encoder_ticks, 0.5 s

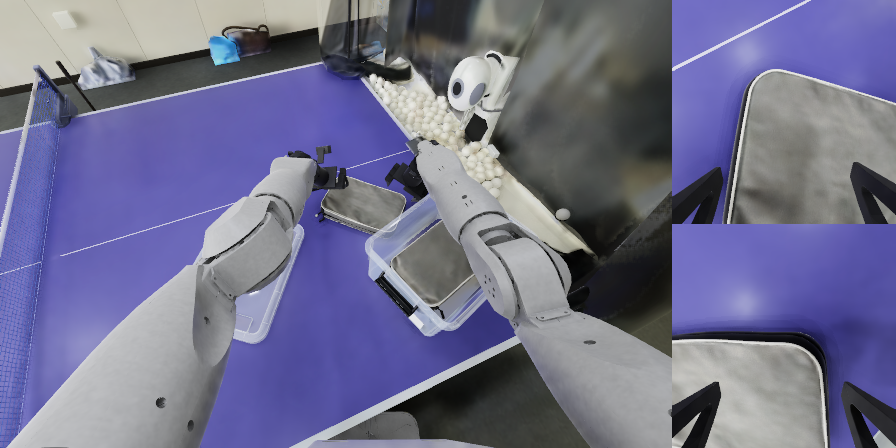R joints -48 -3 17 25 -76 -44 -41, 798 -162 86, 24 14 -96, -53 -81 -25, 89. L joints 58 1 -60 -6 57 34 25, 824 62 90, 38 -46 -80, -27 -89 38, 89. Torso joints -169. Base. Head 0 56. Camera 159 59 861, 55 0 -84, 0 -100 0
1503,2013,2243,2330,1185,1547,1576,89,2706,2065,1365,1975,2702,2434,2335,89,-169,0,0,2048,2048,2690

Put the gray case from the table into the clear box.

1486,2013,2241,2304,1183,1547,1586,89,2709,2065,1365,1977,2704,2431,2335,89,-207,0,0,2048,2048,2691
